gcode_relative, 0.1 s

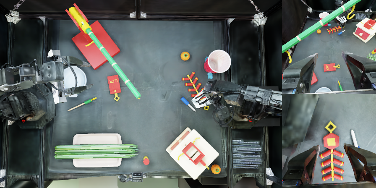R 32 -305 35, -18 -11 -98, -48 88 -1, 56. L 94 155 342, 13 -86 -50, -99 -14 -1, 56. Camera -6 4 1005, 6 -2 -100, 0 -100 2

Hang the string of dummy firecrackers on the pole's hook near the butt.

T1 G91 G1 X-0.6 Y-0.1 Z-2.9 A0.0 B0.0 C0.0 S56.1
T2 G91 G1 X0.0 Y0.0 Z0.0 A0.0 B0.0 C0.0 S56.3
